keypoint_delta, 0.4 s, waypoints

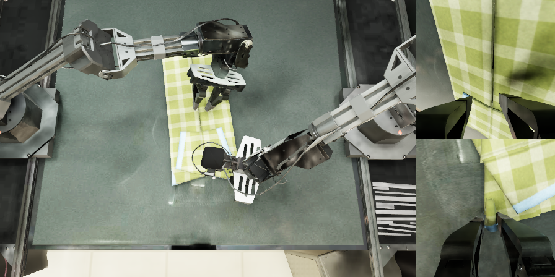R 67 838 142, -29 96 5, 17 0 98, 12. L -17 818 323, -41 83 -38, 87 48 10, 30. Camera 862, 0 96 28, 100 0 0

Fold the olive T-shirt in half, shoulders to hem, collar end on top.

R500500500502500512498500489 L478455493532514522519523517
